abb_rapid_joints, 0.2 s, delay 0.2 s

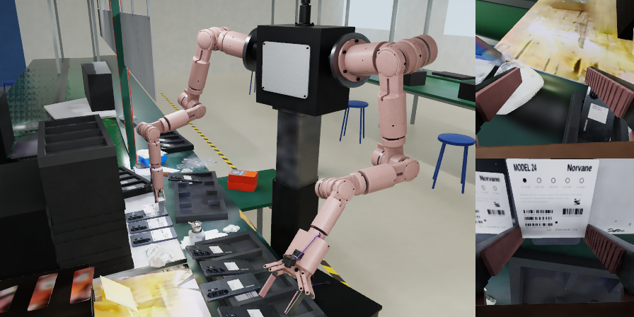R joints -90 79 101 -78 20 81 17, 374 -423 46, -2 0 -100, -32 -95 1, 76. L joints -80 -99 95 -99 20 42 -25, 570 447 192, 74 1 -68, -1 -100 -2, 81. Torso joints 270. Base. Camera 1148 1004 849, -61 -72 -34, -76 65 0
T_ROB_R: MoveAbsJ [-90.2,78.7,101.2,-77.7,20.3,81.1,17.3], vmax, fine, tool0;
T_ROB_R: g_MoveTo 76.3;
T_ROB_L: MoveAbsJ [-79.7,-98.5,94.6,-99.0,19.6,42.0,-24.6], vmax, fine, tool0;
T_ROB_L: g_MoveTo 80.8;
Set_torso [269.9];
Set_base [0.0,0.0,0.0];

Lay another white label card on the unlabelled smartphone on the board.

T_ROB_R: MoveAbsJ [-89.8,79.2,101.0,-74.7,19.9,78.8,16.7], vmax, fine, tool0;
T_ROB_R: g_MoveTo 70.2;
